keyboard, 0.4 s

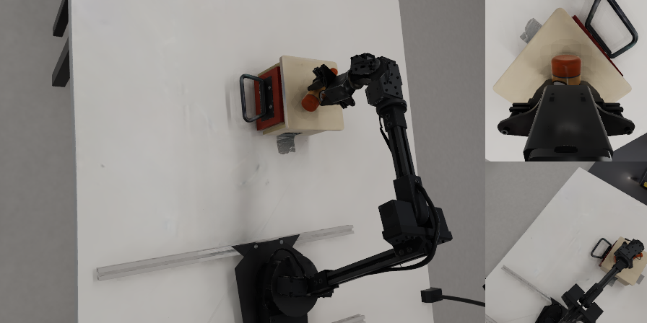R 546 627 262, 1 100 2, -77 0 64, 31. Camera 766, 50 85 15, 86 -51 0

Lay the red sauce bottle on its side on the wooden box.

> d2 f8 s1 x11
